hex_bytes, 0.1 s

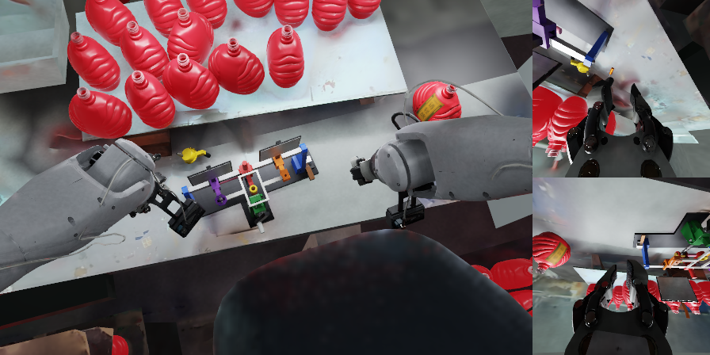R 204 835 299, -9 96 28, -93 1 -36, 16. L -240 866 240, -4 99 12, -59 7 -80, 27. Camera 1042, 0 95 32, 100 0 0

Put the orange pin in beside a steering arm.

800800800800800800DB47C97EA89E7FF7DD891C6B
